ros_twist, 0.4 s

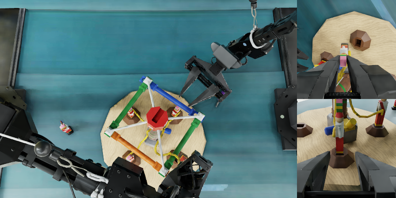R 50 -103 57, -67 72 -15, 73 68 2, 33. L -161 -82 161, 25 -33 -91, -72 56 -41, 8. Camera -160 12 775, 28 -1 -96, 0 -100 1

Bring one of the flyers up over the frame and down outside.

right_twist: {linear: {x: -0.015, y: 0.014, z: -0.012}, angular: {x: -0.02, y: 0.01, z: 0.07}}
right_gripper: {position: 0.034}
left_twist: {linear: {x: 0.002, y: -0.001, z: -0.054}, angular: {x: 0.00, y: 0.00, z: 0.00}}
left_gripper: {position: 0.002}
